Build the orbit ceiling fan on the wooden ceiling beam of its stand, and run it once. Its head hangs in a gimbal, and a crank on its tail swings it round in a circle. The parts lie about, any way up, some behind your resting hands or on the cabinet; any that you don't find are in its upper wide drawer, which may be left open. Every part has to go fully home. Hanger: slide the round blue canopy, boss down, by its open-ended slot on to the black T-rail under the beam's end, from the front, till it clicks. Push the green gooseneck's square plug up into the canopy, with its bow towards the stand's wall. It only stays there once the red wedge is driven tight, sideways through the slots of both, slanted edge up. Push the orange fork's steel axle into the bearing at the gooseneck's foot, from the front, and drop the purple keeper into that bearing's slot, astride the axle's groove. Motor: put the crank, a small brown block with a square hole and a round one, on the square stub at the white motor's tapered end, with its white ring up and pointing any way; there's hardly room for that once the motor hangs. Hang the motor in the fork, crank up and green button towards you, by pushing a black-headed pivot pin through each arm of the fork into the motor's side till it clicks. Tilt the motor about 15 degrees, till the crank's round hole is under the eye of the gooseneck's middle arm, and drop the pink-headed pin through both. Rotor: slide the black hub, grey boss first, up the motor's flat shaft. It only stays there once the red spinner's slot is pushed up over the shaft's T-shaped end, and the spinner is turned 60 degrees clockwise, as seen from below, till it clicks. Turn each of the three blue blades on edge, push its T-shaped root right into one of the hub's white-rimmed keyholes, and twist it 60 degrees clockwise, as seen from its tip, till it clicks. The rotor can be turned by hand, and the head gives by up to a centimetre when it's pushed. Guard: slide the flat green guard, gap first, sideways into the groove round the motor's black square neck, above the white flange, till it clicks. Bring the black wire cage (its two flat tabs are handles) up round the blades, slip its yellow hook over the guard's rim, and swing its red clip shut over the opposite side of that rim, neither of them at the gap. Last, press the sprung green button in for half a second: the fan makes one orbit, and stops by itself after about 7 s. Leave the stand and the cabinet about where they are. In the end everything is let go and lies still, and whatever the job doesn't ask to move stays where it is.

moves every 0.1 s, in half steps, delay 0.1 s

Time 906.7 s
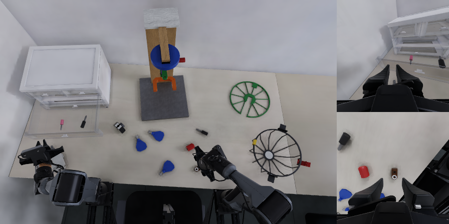C568 R542755284498600502540503408048 L359729304451538578587522544016

R507504490494500494500 L444500437485458511500
R507504490494500494500 L444500439483460511500
R507504490496498494500 L446500439479460509500
R507504490496498494500 L444500439477460509500
